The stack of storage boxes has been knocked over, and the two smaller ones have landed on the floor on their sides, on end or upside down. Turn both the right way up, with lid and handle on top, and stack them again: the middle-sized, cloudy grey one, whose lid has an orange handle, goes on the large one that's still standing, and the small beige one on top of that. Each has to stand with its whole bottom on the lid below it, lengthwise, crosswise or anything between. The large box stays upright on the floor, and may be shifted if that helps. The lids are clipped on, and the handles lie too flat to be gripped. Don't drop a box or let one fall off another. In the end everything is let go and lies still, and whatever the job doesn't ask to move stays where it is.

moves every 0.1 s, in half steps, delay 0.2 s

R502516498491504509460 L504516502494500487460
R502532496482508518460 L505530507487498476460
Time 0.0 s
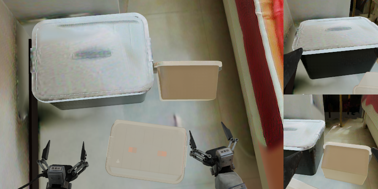C573 R549736296475525594597498526102e589684145 L444736285504525597600500495101e443685129

R502538496479510522460e529504514 L507538511483498472460e447518518
R502540498479510524460e536506519 L508540513482496470460e439520521
R499544496477510523460 L513542512482498470460
R502544496475514523460 L513540512482496470460
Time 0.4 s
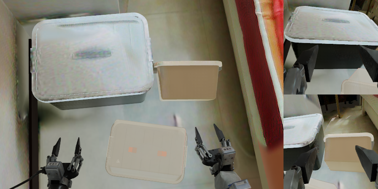C573 R550742295477534591597514519055e590685146 L445742286507534594598482499053e439688131

R502544496477514523467e505518511 L506542513479494471469
R502540498479514524480e512518516 L504540515479492471483e485536524
R500544496477514523495 L502540514481490471500e484536528
R502544496477516523500 L506542513479490473500
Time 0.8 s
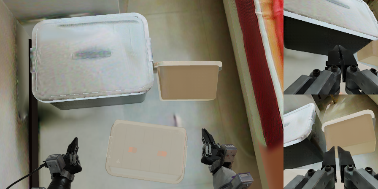C573 R551751294479546586594534505003e591688148 L448752288514546588591459507001e435694135

R506544499477518521500e496526514 L508544513477490473500
R508544499477520521500e506526519 L508540515479488473500e492542533
R500544498477518521500 L502540516479486473500e479538536
R502544498477518521500 L510544513477488475500
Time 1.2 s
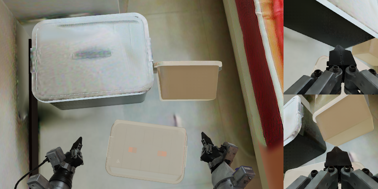C573 R552760294481557580586549486000e590693150 L449761290518556581579443522000e436703141

R506542499477520521500e494532519 L508542513479486477500
R508544499477522519500e505528523 L508540515479484475500e491540541
R504544499479522520500 L504544515477484475500e474536547
R502544500479522520500 L506546515476486479500
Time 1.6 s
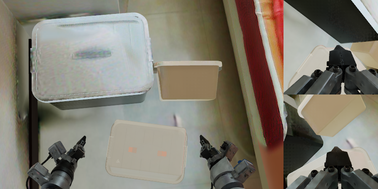C573 R553769293482567572573558464000e587699153 L452771292522566572564434540000e437712148

R506544499477524519500e503532529 L508544515474484479500
R508542501477524519500e518528532 L510542515474482479500e487536553
R506544499478522517500 L504540517476480481500e469528553
R506544501480524516500 L506546513474482483500
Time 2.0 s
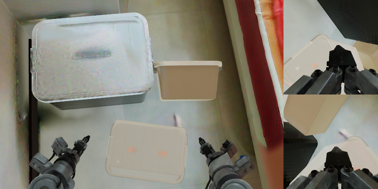C573 R554778292482576563556560443000e585706158 L453780294526574562546434560000e437720158

R508544501480528516500e504530533 L510546513474480483500
R506546501478528517500e522526537 L510544515476480483500e489526555
R504546499478524515500 L510544515476478483500e479522556
R504544499478526515500 L504546513473480487500
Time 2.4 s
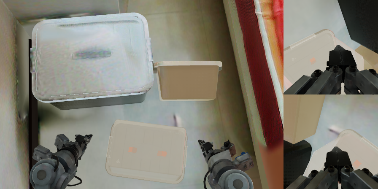C573 R555787292483583553536555425000e584712163 L455789296528581551527442577000e436726169

R506544499478528513500e505526537 L510544513473480487500
R510544501478528513500e521522541 L510544515473478487500
R506546499478526513500 L512544514473476487500e482516560
R504544499480526512500 L510542513475476489500e467508556
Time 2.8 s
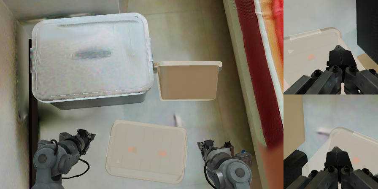C573 R556797291482589542514544411000e584718170 L457798298530587539509457590000e435731179

R504528500487518506500e517510526 L501530504482488496500
R506522501489514505500e533504526 L505524505486492496500
R504524499489514505500 L505524507484488496500e478502534
R500524498489514507500 L509520507487488494500e470498535
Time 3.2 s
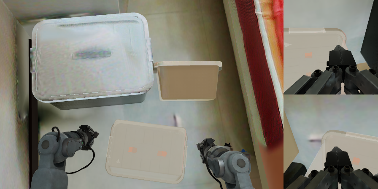C573 R557804291482592534496533406000e584722176 L458805299531590529493471596000e433733189

R500518500491510505500e516506520 L500516504490492499500
R506514503494510503500e526502519 L502516502492494499500
R502514498494508501500 L503514504490494497500e479498524
R500516498492510503500 L505516505490492497500e473496525
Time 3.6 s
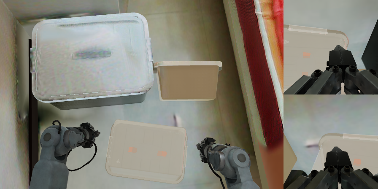C573 R558808291481594529486527405000e586723180 L459809300531592524485480597000e430733195

R500516498491510505500 L499516506492492501500
R502512500494508503500e516502516 L504512500492494499500
R502506500e521496511 L502506500
Le485496504
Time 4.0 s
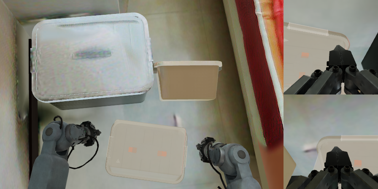C573 R558811290480595525479521404000e587724183 L460812301531593520479486597000e427733199

Le486496502
hold
hold
hold
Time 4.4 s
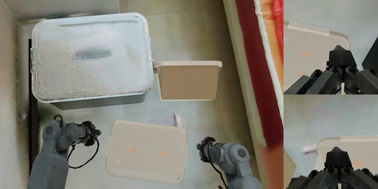C573 R558811291480595525479520404000e589724184 L460812301532593519479488597000e426733200

hold
R487524508497500508500 L511524505495498493500
R476546515494500513500 L523544511489498489500
R484536512495500509500 L517536508491498491500
R479524507495500507500e505508525 L522524503493500493500e491498525
R469518508497498508500e507506523 L530520500495500493500e487496521
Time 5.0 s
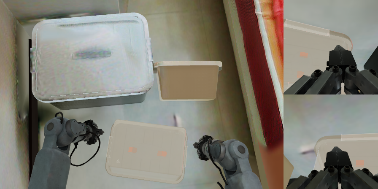C573 R555816292475594522477517404000e588726187 L463817302536592515477493597000e427734204

R477514505 L522516499
R479508503 L521508497
R475504503500500502500 L523502497498500498500
R475502503 L525500497e491498505
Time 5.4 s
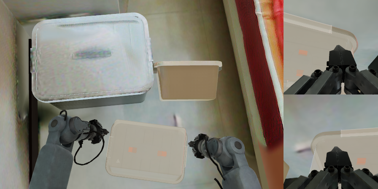C573 R551820294471594521477514404000e588728191 L467820302539591513477496597000e427733207

R482500502e513498508 L518500498e485494504
R476500501e515498508 L523500495
R470498498 L527500491
R466498500501498506500 L533500490
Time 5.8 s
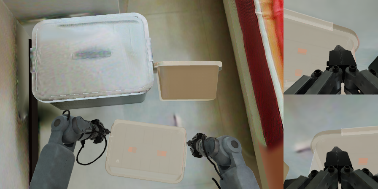C573 R550821295473594521476514404000e588728193 L469821303538591513476496597000e426733208

R460496499501496506500 L537500491501504494500
R458496497499496506500 L540498489499504494500e496498501
R460496495499496508500e503502506 L540498485499504494500e496498501
R460496495499496508500e503500504 L538498485499506494500
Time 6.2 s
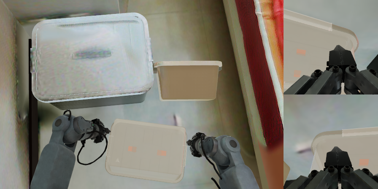C573 R550821295474594521476515404000e589728193 L469821304537592514475495597000e425733208

R461496493499496508500 L538498483497504492500
R461494493499496508500 L538498483497504492500
R461494493501496508500 L538498483497504492500
R461494493501496508500 L538498483497504492500
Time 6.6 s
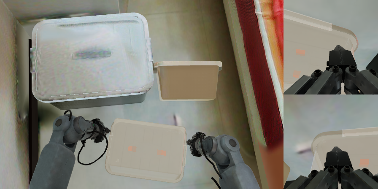C573 R550821296474594521476515404000e590728194 L469821304537592515475495597000e424733209

R461494493499496508500 L538498483497504494500
R461494493499496508500 L538498483497504494500
R461494493499496508500 L540498483497506492500
R453486490503496508500 L545490477499504492500
R447480487507494507500 L552482474503500494500
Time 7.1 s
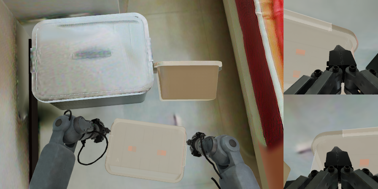C573 R550821296474594522475515404000e590728194 L469821304537592515475495597000e424733208

R445468485511494507500 L550470470507498493500
R446458483517494508500 L548460472511496489500
R444450481521494509500 L546454469514494488500
R444446477521494511500e509470445 L549452466514492488500
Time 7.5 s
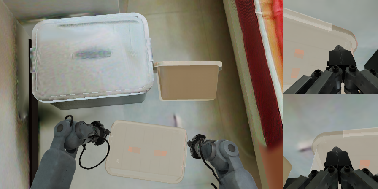C573 R550819294476593527476521405000e591726189 L469819302535592521471490595000e424732202

R444446477519492510500e512466449 L547450462514490488500
R445448475519490510500 L545452459511490489500
R445446475519490510500 L544452457511490489500
R447444471519490510500 L546450457514492488500
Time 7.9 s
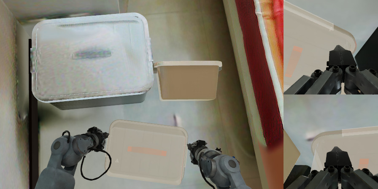C573 R549811292477589540477535409000e593719178 L468811299532588535461479590000e425730188

R447438473519490508500 L544444451514494486500
R447434471517490508500 L545440449512494485500
R447434475515490510500 L541440449510494487500
R446436477511488511500 L538442450510496487500
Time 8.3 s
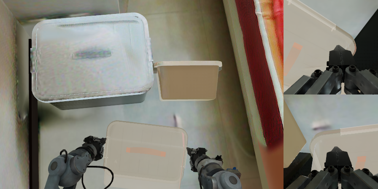C573 R547802287476583550479546414000e594712169 L466803293529583548452470582000e427725172

R448440483509488511500 L539446448508496485500e506458434
R449442488509488509500 L536450450506496487500e506458438
R447446487507488509500 L536454450503498488500
R447448487505486509500 L536456454503498488500
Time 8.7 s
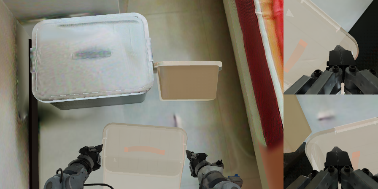C573 R545793284474579555482552416000e596705163 L464794286526579556445464575000e429718158

R449452488505486509500 L535458458504496486500
R451454488505488511500 L535458462504498486500
R455466488503490510500 L537470474501502488500e499474476
R461478493501492508500 L542480489501504490500
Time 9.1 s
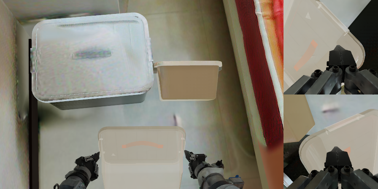C573 R542786283471577556485555417000e598702161 L463787278523577560440463571000e431710149

R463484493501494508500 L541486495501506490500
R465486494501494508500 L543490493499506490500
R465486494499494508500 L543490493499506490500
R465486492499494508500 L543490491499506492500
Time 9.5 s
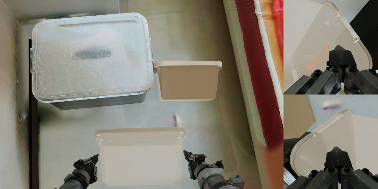C573 R541784282470577556486555418000e598701160 L462785277523576561438463570000e431708146

R464484496501494508500 L543490493499508492500
R466484496501494508500 L543490493501508490500
R467486494501494508500 L543490493501506490500
R465486494501494508500 L543490491499506490500
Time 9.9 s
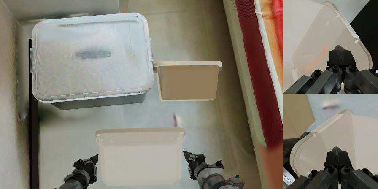C573 R541785282470577556486555417000e598701160 L462785277523576561439463570000e430708146

R465486494501494508500 L541490493499506490500
R465486494501494508500 L541490493499506490500
R465496492501494508500 L542500487499504490500
R465508488501494508500 L542512483499502490500
R466516484499492508500 L543518481499502488500
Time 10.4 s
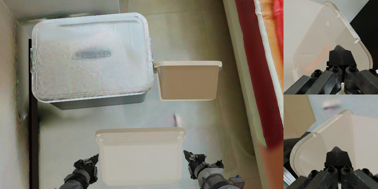C573 R541784282470577556486555418000e599701160 L462786277523576561438463570000e431708146

R466516484499492508500 L543518481498502488500
R465514488499492508500 L541518481498502488500e498496498
R466518484497494508500 L542516483499502488500e496496498
R466518484497494508500 L543520479497504490500
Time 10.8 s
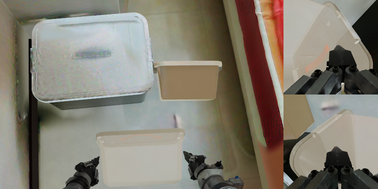C573 R541788282469576557487556418000e598701161 L463790275523576561436464568000e432707145

R467516486499494508500 L541518481498504488500
R467506490499494508500 L540510487499504488500
R465500490499496510500 L537502491499504490500
R471496492499496510500 L527498493499504490500
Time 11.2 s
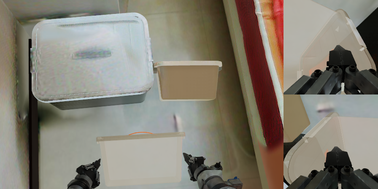C573 R542793281469577556488555417000e598702161 L463794273524576561434466567000e432707145

R479496491497498508500 L519498492498506488500
R491496493495498505500 L507498493495506489500
R502496496493500505500 L495500493495506491500
R513502508491500505500 L483506504493506491500
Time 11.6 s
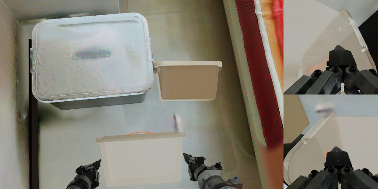C573 R542794281468577555486554417000e598703162 L463795273527575560434469568000e431707145

R524508519490502503500 L470512512493508493500e503526523
R526516531490504499500 L466518528496510500500e510538533
R520522535492504499500 L472522533498508502500
R512520532494502501500 L482520530498508502500
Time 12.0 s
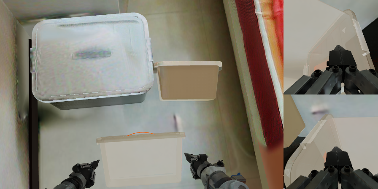C573 R544795282466580549484547413000e599705165 L461796273536576554437477574000e429710149

R509518525 L487518523498508502500
R505514521496502500500e488522519 L496514518498508500500e515526524
R502512514 L498512514500506500500e524524519
R502508516498502500500 L494508517500502500500
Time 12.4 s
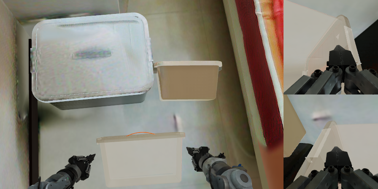C573 R546799287466582546482543411000e599710170 L458800278538577551441478578000e427715156

R504508513 L492508513500504502500
R502508512496500500500 L494508513500506502500
R499510510 L499510510e506514517
R499506510 L499508506e513512510
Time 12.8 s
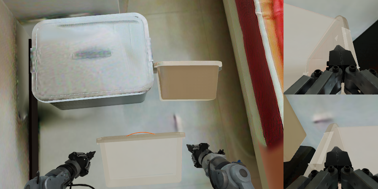C573 R547801290467583545481541411000e598713173 L457802281539578549444478580000e429719159

R500504502 L500502504
hold
hold
hold
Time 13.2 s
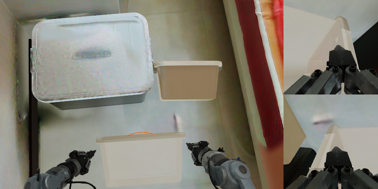C573 R547802292467583544482540410000e598715175 L457803282540578548445478581000e430720161

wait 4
R497502506500498502500 L501502508502508502500
R496502514500494502500 L502504516503514504500
R494504517500492502500 L505504521505516507500
R490504517500492502500 L512506520505516507500
R479504509500494504500 L523506513503514504500
R471504504501496504500 L531506508504510502500
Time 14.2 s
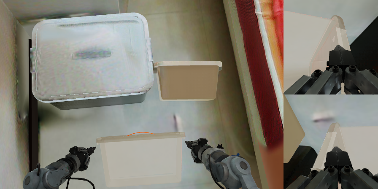C573 R545803294464583542485539409000e598716178 L457804286541578547453473584000e427721165

R464504500 L540506503502508500500e513508508
R458504497500496504500 L544504501
R460498495499496506500 L543500497501504494500
R463496491499496506500 L545498494501506492500
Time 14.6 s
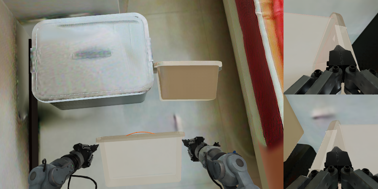C573 R543804296463583542486540409000e597718180 L459805288540579547459470586000e427723167

R464490485501496508500 L544490487503508492500
R464482483505496511500 L542484483505508493500
R463470477506496513500 L543472479509508495500
R461460475510496513500 L541462479515508496500
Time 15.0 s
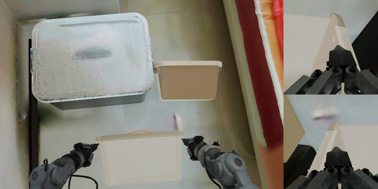C573 R543804296464583543485541410000e597718180 L459805288539578548459468585000e428723167

R461454477512494514500 L539456479517508494500
R461452475512494514500 L539456475515508494500
R461448477515496512500 L539452477517508496500
R461446477515496512500 L539448479517508496500
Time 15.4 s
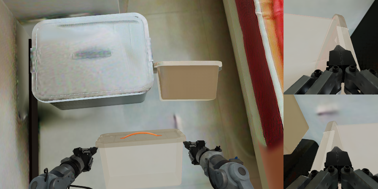C573 R543799293462578549484547413000e598713173 L459800286539574555461460583000e428718160

R460444479515494512500 L539448481517508494500
R462444481515494512500 L538446483519508494500
R460440485517492510500e488472464 L536442484521508497500
R461436489519492508500e488472466 L536438488521508497500
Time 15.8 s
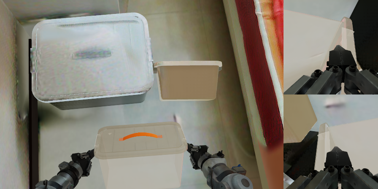C573 R543791291460571557482555419000e598707166 L459793283538568563463449578000e428712152

R461428493521492509500 L537432491523508497500
R463424493523490509500 L535426490524508499500
R462416495525488507500 L534418488526508499500
R462410495528488505500 L533410490530508500500
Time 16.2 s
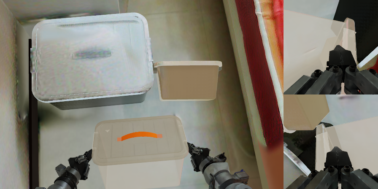C573 R542781290458563566483566427000e597701160 L458783282536560572466437570000e429705145

R462400497532488506500 L531404490532506502500
R464396498532486504500 L530398490532506502500
R467434494518490504500 L533432492518508498500e494466481
R469470490505492505500e495494491 L533470494507508495500e489486495
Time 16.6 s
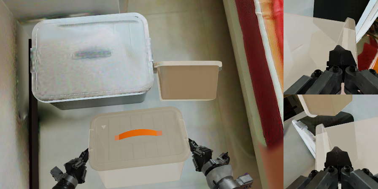C573 R541764292456548576486580441000e598695155 L457767282533545583471422555000e431697138

R469484490501492506500 L535486494503506494500
R469484492501492506500 L535488494501506494500
R471484492501494506500 L535488494501506494500
R471484492501494506500 L537486496501506492500
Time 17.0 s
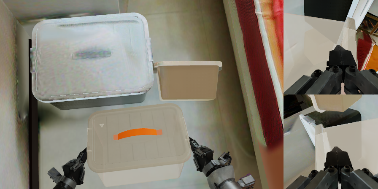C573 R540760292455545577488582445000e598692154 L457762281533542585472418551000e431694136

R471484492501494506500 L537486496501506492500
R471482492501492504500 L535488496501508494500
R471482492501492504500 L535488496503508494500
R471484492503494506500 L535486496503506494500
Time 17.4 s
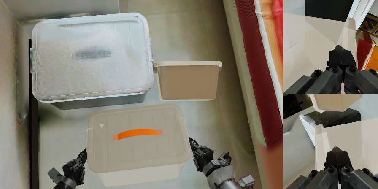C573 R540760292455545577487582445000e598692154 L457762281533542585472419551000e431694135

R471486492501494506500 L537486496503506494500
R471488490501494506500 L537486496501506492500
R471488490501494506500 L535486496501506492500
R471488490501494506500 L535486496503508494500
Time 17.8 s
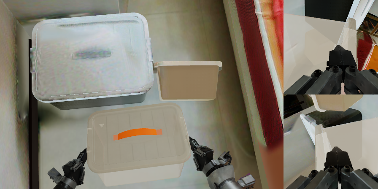C573 R540760292455545578488583445000e598692154 L457762281533542585472419551000e431694135

R469490488499492506500 L535486496503508494500
R469490488499492506500 L535486496503506494500
R471488490499492506500 L535488496501506494500
R471488490501494506500 L535488496501506492500
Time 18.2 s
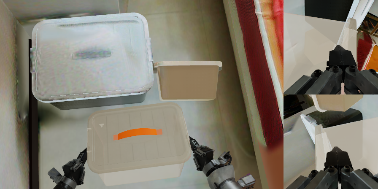C573 R540760292455545578487583445000e598692154 L457762281533542585472419551000e431694135

R471486490501494504500 L537486496503508492500
R471488490501494504500 L535486496503508494500
R469488490501494506500 L535488496501506494500
R469486490501494506500 L535488496501506494500
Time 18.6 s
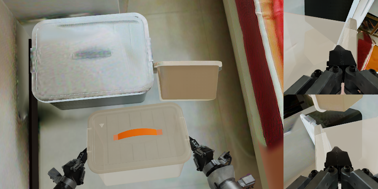C573 R540760292455545578488583445000e598692154 L457762281533542585472419551000e431694135

R469488490499494506500 L535486496503506494500
R471488490499494506500 L535486496503508494500
R471486492501494506500 L535486496501508492500
R471486492501494506500 L537488496501506492500
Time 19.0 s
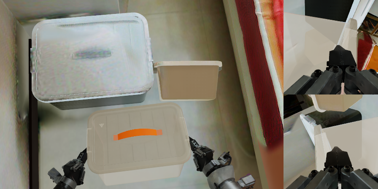C573 R540760292456545577488583445000e597692154 L457762281533542585472419551000e431694135

R469486490501492506500 L535488496503506494500
R469488490501492506500 L535486496503506494500
R471488490501494506500 L535486496503508494500
R471488490501494506500 L535488496501508494500
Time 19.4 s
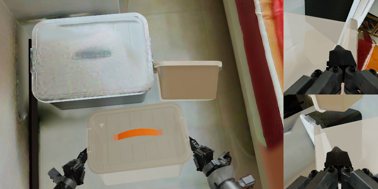C573 R540760292456545578488583445000e598692154 L457762281533542585472419551000e431694135

R471488490501494506500 L535488496501508494500
R469488490499492506500 L535486496503506492500
R469488490499492506500 L534484498503506492500
R471486492501494506500 L535486496503506494500
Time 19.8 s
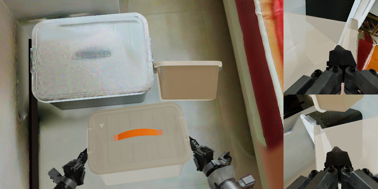C573 R540760292456545578488583445000e598692154 L457762281533542584472419551000e431694135

R471484492501494506500 L535488494501508494500
R471484492501494506500 L535488496501508492500
R471484492501494506500 L535488496501506494500
R469484492501494506500 L535486496503506494500
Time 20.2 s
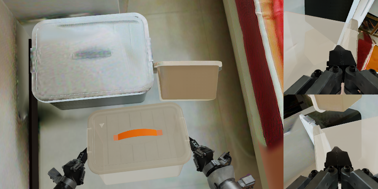C573 R540760292455545577488582445000e598692154 L457762281533542585472419551000e431694135

R469484492501494506500 L535486496503506494500
R471484492501492506500 L535486496503508494500
R471486492501492506500 L537488496501508492500
R471486492501494504500 L537488496501506492500
